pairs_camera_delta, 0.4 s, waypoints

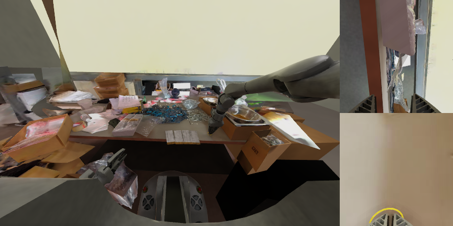R 344 166 804, 1 74 68, 100 3 -5, 3. L -300 259 613, 33 -48 81, 1 -86 -51, 38. Base. Camera 564, 0 -86 -51

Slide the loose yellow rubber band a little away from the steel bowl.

R: position x=-4 y=+3 z=-5 rotation rx=+0.3 ry=-0.2 rz=+0.1 grip=+1 | L: position x=+0 y=+0 z=+0 rotation rx=-0.1 ry=+0.0 rz=+0.0 grip=+1
